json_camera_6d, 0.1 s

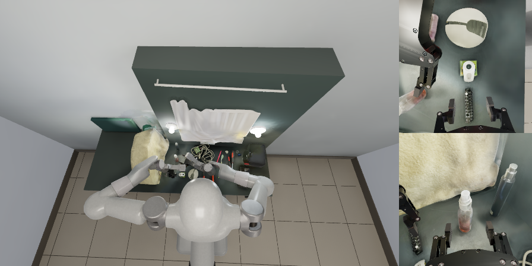R -132 202 1252, -80 -20 56, 45 -82 36, 54. L -186 293 1210, 32 39 87, 0 91 -41, 50. Camera 1332, -1 -41 -91
{"right": {"position": [-0.132, 0.202, 1.252], "rotation": [-0.387, -0.543, -0.745, 0.450, -0.817, 0.361], "gripper": 0.054}, "left": {"position": [-0.186, 0.293, 1.210], "rotation": [0.948, -0.130, -0.291, 0.000, 0.913, -0.408], "gripper": 0.050}}

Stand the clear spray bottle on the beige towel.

{"done": true}
